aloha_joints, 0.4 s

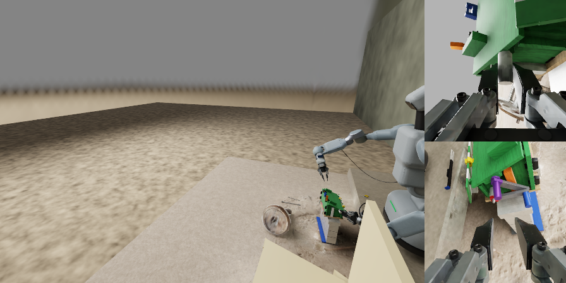R joints 6 55 -70 40 49 10 -84, 484 -187 349, -31 67 -67, 94 13 -31, 24. L joints 75 -43 12 -75 56 -12 -46, 380 195 286, 79 -60 -10, -16 -4 -99, 15. Camera 602 1836 1219, 44 -86 -28, -89 -45 0
[1.310, -0.750, 0.207, -1.311, 0.986, -0.208, -0.800, 0.15, 0.098, 0.964, -1.227, 0.692, 0.858, 0.180, -1.462, 0.24]

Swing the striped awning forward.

[1.310, -0.752, 0.206, -1.310, 0.988, -0.205, -0.803, 0.36, 0.098, 0.964, -1.227, 0.692, 0.858, 0.180, -1.462, 0.24]
